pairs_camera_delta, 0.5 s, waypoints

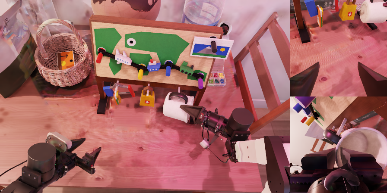R 128 35 815, -85 -42 31, 30 9 95, 7. L -166 150 744, 53 -29 80, 84 34 -43, 64. Camera 849, 3 -52 -85

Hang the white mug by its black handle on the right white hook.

R: position x=+1 y=-12 z=+3 rotation rx=+2.7 ry=-0.7 rz=-0.7 grip=-7 | L: position x=+0 y=+0 z=+0 rotation rx=-0.1 ry=+0.0 rz=+0.0 grip=+1
